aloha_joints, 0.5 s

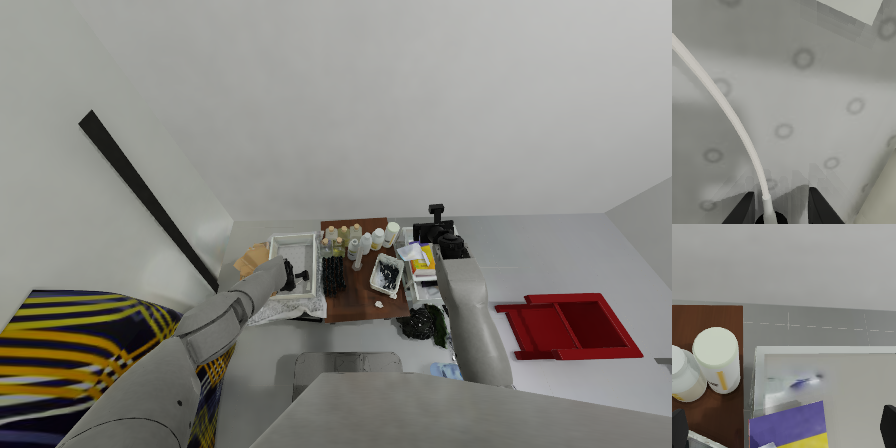R joints 6 -9 -1 101 -1 -45 0, 591 -296 393, 77 -10 -63, 0 -99 15, 89. L joints 29 23 -69 -32 -11 16 47, 460 287 25, -14 -2 -99, -97 -22 14, 25. Torso joints -342. Base. Camera 160 61 1086, 54 0 -84, -1 -100 0
[0.515, 0.406, -1.202, -0.564, -0.184, 0.282, 0.819, 0.28, 0.103, -0.159, -0.013, 1.770, -0.010, -0.788, -0.007, 0.99, -0.342, 0.000, 0.000, 0.000]

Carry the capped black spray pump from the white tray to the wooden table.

[0.530, 0.419, -1.240, -0.633, -0.228, 0.409, 0.843, 0.30, 0.103, -0.159, -0.013, 1.770, -0.010, -0.788, -0.007, 0.99, -0.342, 0.000, 0.000, 0.000]
